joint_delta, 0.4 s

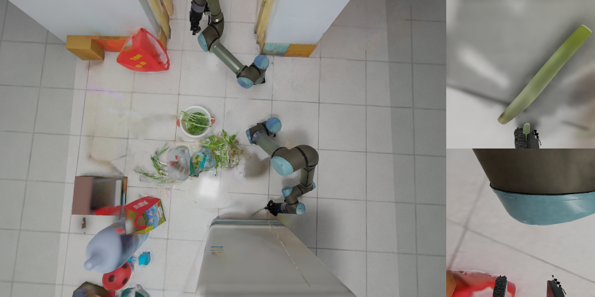R joints 38 -6 -69 -205 72 119, 460 -477 336, 34 6 -94, -21 98 -1, 32. L joints 16 -123 -107 -44 53 96, 120 873 21, 58 13 -80, -21 98 0, 3. Camera 402 437 1446, -1 -7 -100, -99 17 0

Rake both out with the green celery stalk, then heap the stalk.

R500500500500500500499 L494499484558490427497
